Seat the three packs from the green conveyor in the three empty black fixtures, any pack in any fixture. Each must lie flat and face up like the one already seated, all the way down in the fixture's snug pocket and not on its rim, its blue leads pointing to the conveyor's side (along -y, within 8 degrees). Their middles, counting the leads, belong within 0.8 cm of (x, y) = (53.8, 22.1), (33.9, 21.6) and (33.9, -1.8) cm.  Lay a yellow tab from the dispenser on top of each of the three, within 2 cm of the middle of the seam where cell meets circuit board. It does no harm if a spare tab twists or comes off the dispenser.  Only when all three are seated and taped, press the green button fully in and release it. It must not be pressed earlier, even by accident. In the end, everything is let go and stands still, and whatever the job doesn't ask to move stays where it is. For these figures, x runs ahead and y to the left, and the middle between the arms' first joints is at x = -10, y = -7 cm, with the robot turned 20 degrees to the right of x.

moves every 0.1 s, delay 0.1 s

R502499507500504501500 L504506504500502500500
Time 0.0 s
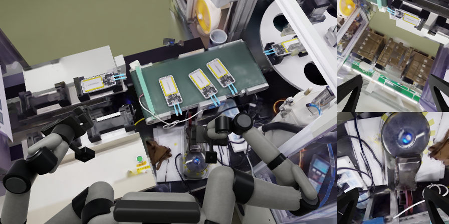C566 R549776343499600501400499504089e607718281 L439698341503560580416544470089e404728247

R503499514499508503500 L509512508499504499500
R507494530498518507500e499489509 L508527510498514496500
R508489540498525510500e499485512 L505536510499523493500e505519502
R512486547497531511500 L497542509498530490500e503520508
R511486548497534513500 L495535509501533489500
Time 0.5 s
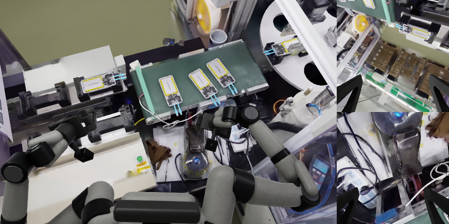C566 R554772358489599501407490536089e607715285 L441713345531561572414551494089e404732250

R508488548497535514500 L497531513501530490500
R509488548497534514500e495500512 L503531515499528492500
R508487548497534514500e494499513 L508524518499524494500
R509487547497535513500 L510520522499519495500
R506489547497534514500 L518517527498515498500
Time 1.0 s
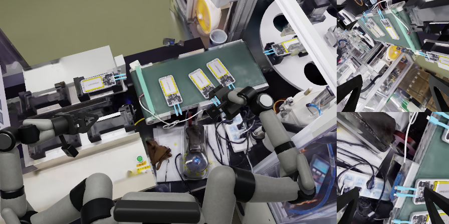C566 R561766382470595510451476583089e604716291 L443731353568557546428563529089e402735265

R507490547497534514500 L523517532497512499500e496492541
R508490548498535514500 L530515535496508502500e493481536
R507490548498535514500 L534515538494503503500
R507494547497534514500 L535514536494499506500
R507496548497534514500 L531512536495496508500
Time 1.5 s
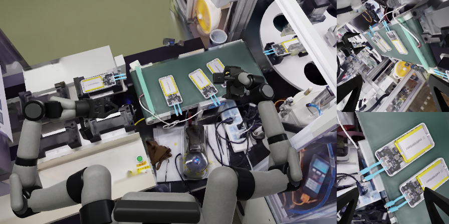C566 R568763403461588526508475597089e598722299 L458741367573561532431565531089e401731283

R506498547497534513500 L533510535494494510500e499465534
R506501545497534513500 L534510535493493510500e507472538
R502504533498533513500 L540509538493490513500
R499507522498533513500 L549509544492487514500
R496509511498528512500 L560511540490485516500
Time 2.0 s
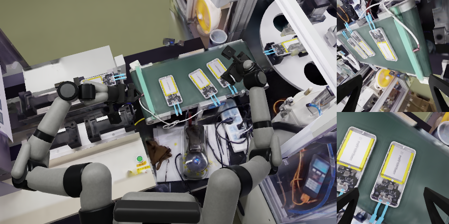C566 R575763423465581547567487573089e586726311 L477751384554579530416553512089e407720301

R493513504498523512500 L563510539489483517500
R494520499498515509500 L564514532488483520500e565506553
R493523499498509506500 L565518526488483522500e575500549
R495522498498504504500 L555522514490487521500
R496519498 L545522505492491519500
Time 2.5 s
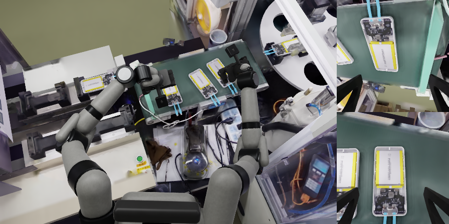C566 R574769425470578556587497550089e578734313 L505763399513597522405518475089e434720325

R498512499 L525523502494495512500
R497506500 L512525499496498507500e522487508
R497502500 L503521498498499503500e507485504
R497502500 L499514501
R498502500 L499503503
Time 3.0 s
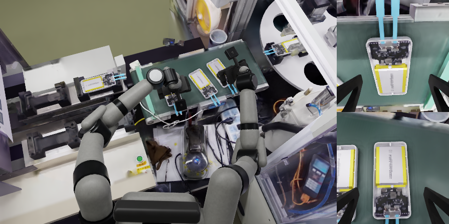C566 R574772425470578555587499549089e577735313 L514775399494599515405499469089e450716331

R498502500 L499501502
R499502499
hold
hold
hold
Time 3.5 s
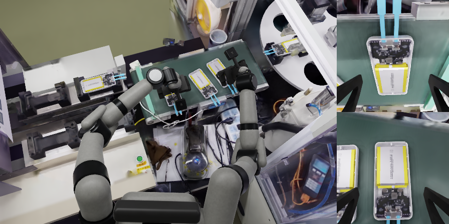C566 R574773425469578555587499549089e577736313 L514775399495599515405499469089e451716331

hold
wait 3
R499506502 L501506502
R499512503501499500500 L502511503
R498520504 L503517503500499499500
R498523504501498500500 L505520503e510499502
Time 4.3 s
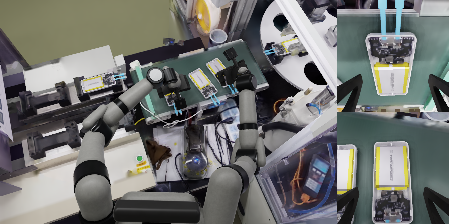C566 R573776426468577556587499550089e576736313 L514777402495599516406500467089e452716331

R499521502 L504520500e508498501
R500516500 L501517498
R502510500 L503509499
R501509500 L503509498
R502507500499500498465 L501507499499500500464
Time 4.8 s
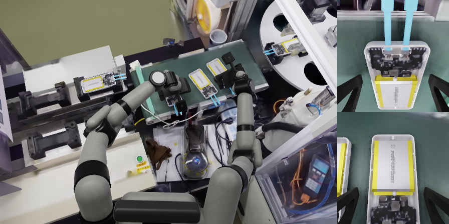C566 R572783427467576556586500551089e574738314 L515784402496599516406501467089e455716332

R501504500499500499465 L501504498499500500464
R500501500500500499479 L502503497499501499478
R499501500500500499488 L501503497499501499487
R499493500500500499488 L501495498499501499487e498493501
R500486500500500499488 L502488498500501500487e497489501
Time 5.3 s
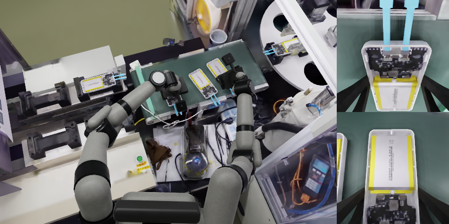C566 R573785426468577555586500550067e574738313 L515785402496599515406502466067e454715332

R496481498500497499490 L496482498500499500490
R493479497500495499490 L488476502501497501490
R474480489500489500490 L467474502501497502490
R459482481500484500490 L450475501501497502490
R444486471499479500490 L431476501499497502490
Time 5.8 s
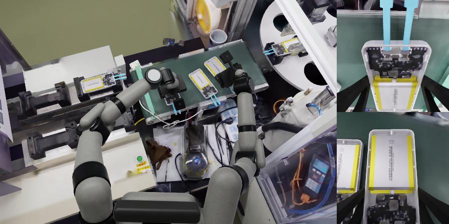C566 R568777424465577553581498558067e577737312 L510776400497599514406503465067e448711331

R439489465498477500490 L422478500498497502490
R437489463498476500490 L421477500497491500490
R438490463498477500490 L423477500496486499490
R438489464499477500490 L423483498496476499490
R438488464499476500490 L423488496496468501490
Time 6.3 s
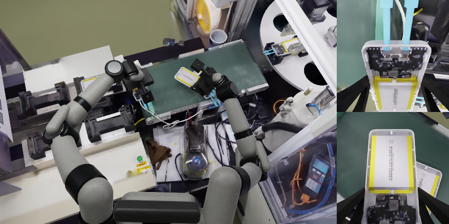C566 R536772408448578534553499585067e581738307 L475768400497600508413501450067e427703323

R444487469500477500490 L423492494496465502490
R450486474501479500490 L423494492497466502490
R460489479502484500490 L423495492499467503490
R464490482503486500490 L423496492500468503490
R456492478502487500490 L424497492500470503490
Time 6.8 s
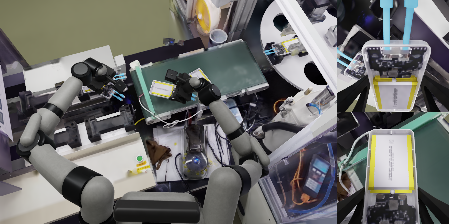C566 R510768394439578514521499598067e579735310 L435764398491600500460496409067e414697313

R447492473501487500490 L425497492501470503490
R435490467500485501490 L424499492501471503490
R434490467500484501490 L425500492501472503490
R434491467500484500490 L432500493502474503490
R435492467500483500490 L439501494502477503490
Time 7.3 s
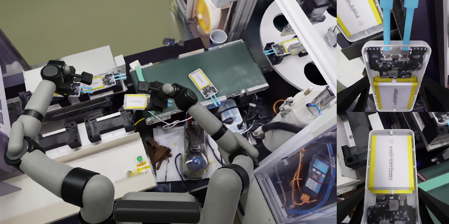C566 R483766381437578500499499600067e571735315 L402764396488599497503497400067e409694308

R441494469500484500490 L452503496502482502490
R447494472501485500490 L461504497501485502490
R457496478501487500490 L482511499501491501490
R464498481500488501490e474500506 L495517501501495500490
R479506489500491500490e483504501 L500517501
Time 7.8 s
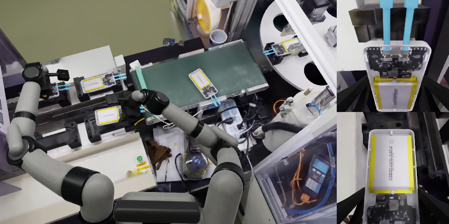C566 R458766369439578485476499597067e557734321 L382767394485599496530500405067e410697309

R489512493500494500490 L499513501
R497516495 L498505501
R499514495
R498507497 L500497503
R498502498 L500497502
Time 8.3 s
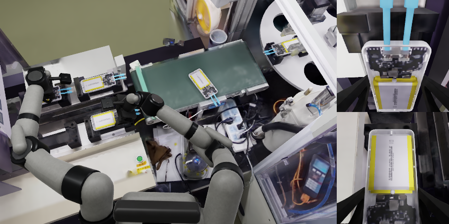C566 R454771367440578480470501595067e553736321 L382773394486599494532499405067e410700310

R498499499 L500498501
R498498499
R498498499
R498499499
R498499499
R498499499
hold
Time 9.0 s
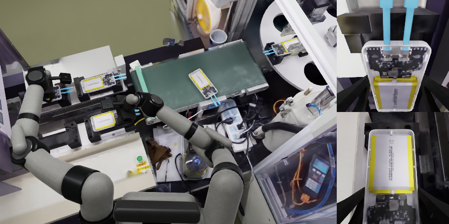C566 R454772367440578480469500595067e553736321 L382773394486599495531500405067e410700310

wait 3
R500504499 L499502502500499500490
R499508498499499501490 L498505503501498500490
R500512498 L498509502
R501514500 L499512499
R502513501 L499513498
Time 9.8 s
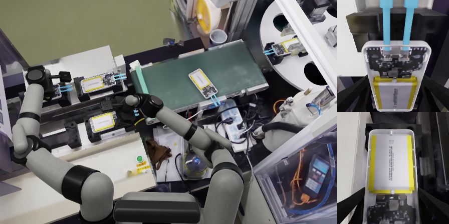C566 R453774366440577480468500595067e553737320 L382773396486599497533502405067e411700311

R501512500 L499513497
R500510499 L499513497
R501510500 L500511497
R501506500499500500514 L500508497499500500514
R501503500499500500513 L500508496498500500512
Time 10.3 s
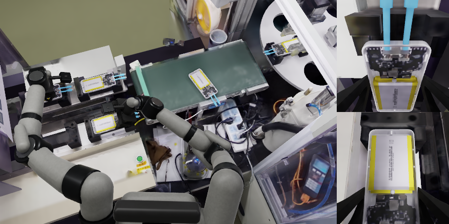C566 R453778366440577480468500595068e552739319 L381775396485599498533503406068e412702312

R501502500499501500511 L500508496498500500510
R502503500 L501507496
R502504501 L501507496
R502503501 L501507495
R502502500 L501506496
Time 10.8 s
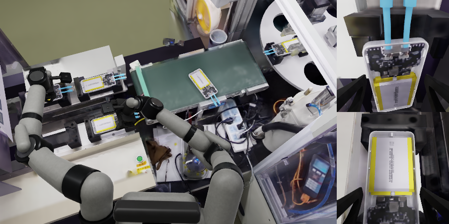C566 R453778366439577480467499595078e552739319 L381776396485599497533503406078e412702312

R501502500 L500504497
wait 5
L501502499
L501503498
L501504497499500500500
L501503497
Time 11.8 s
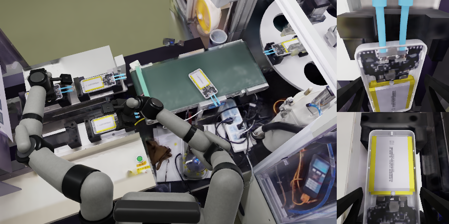C566 R453779366439577479468500595078e552739319 L381778395485599496533501406078e412703312

L500501498499500500491
L500500499499500500491
L500500500500500500494
hold
hold
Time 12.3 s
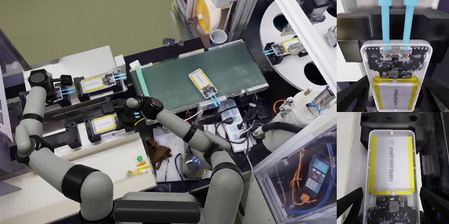C566 R453779366439577479468500595078e552739319 L381778395485599496533501406069e412703312

hold
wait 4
L500500500500500500510
L500500500500500500510
L499500500500500500507
hold
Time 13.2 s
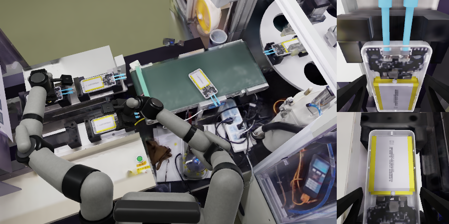C566 R453779366439577479468500595078e552739319 L382778395485599496533501406078e412703312

hold
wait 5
R500493500 L500493500
R500486501 L500485500
R503480502501502500500 L506480498499504500500
R507477504501504501500 L511480495498508500500
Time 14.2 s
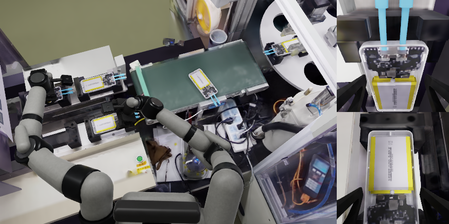C566 R453775367439577481470500595078e554739319 L383776394486599494531499405078e410701310

R524482511500510501500 L530479487497515500500
R541489520500516501500 L545481478495521501500
R557492529500522502500 L558482473494523501500
R564497528499524502500 L559481473494522501500
R567498529499524502511 L562482474496521502500
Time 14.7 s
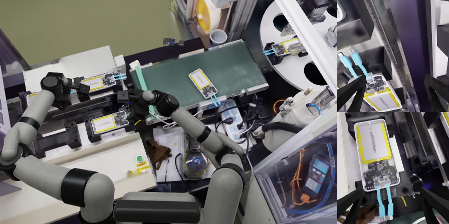C566 R474767378434575502500498600078e565740314 L407770383483598491495490401078e406692302

R565498528499523501511 L563483475497521502500
R559498525499521501507 L565485476498522502460
R552498522500519501500 L564485479500522502460
R542499518500516501500 L566489481503525503460
R536500515500513500500 L568492482506527504475
